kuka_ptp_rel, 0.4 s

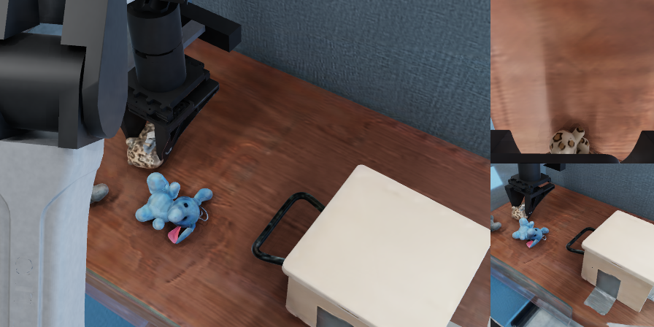R joints 24 131 103 -63 0 28, 351 182 18, -1 -1 -100, -6 -100 1, 42. Camera 0 -178 600, 53 33 -78, 52 -85 0

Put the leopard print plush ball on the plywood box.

PTP_REL {A1 -6.66, A2 -8.04, A3 6.37, A4 -15.08, A5 0.28, A6 -6.93}
GRIP(36.2)
